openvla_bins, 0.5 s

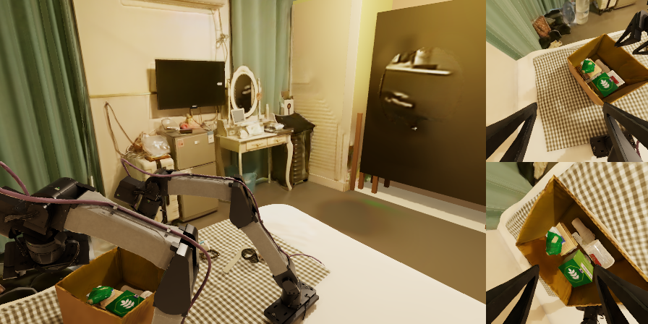R -342 266 915, -41 87 28, 87 28 40, 76. L -414 218 634, -40 56 73, 86 -3 50, 89. Camera 772, 0 -95 -32

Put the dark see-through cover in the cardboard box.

169 118 153 129 131 115 215 128 128 128 128 128 128 255
